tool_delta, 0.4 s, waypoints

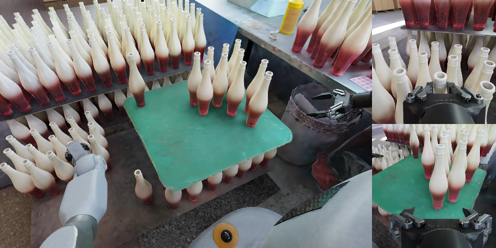R 451 498 546, -69 58 44, 54 0 84, 102. L -511 738 542, -63 44 64, 71 0 70, 28. Camera 705, 0 74 68, 100 0 0

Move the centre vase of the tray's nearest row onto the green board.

L500499500500500500532
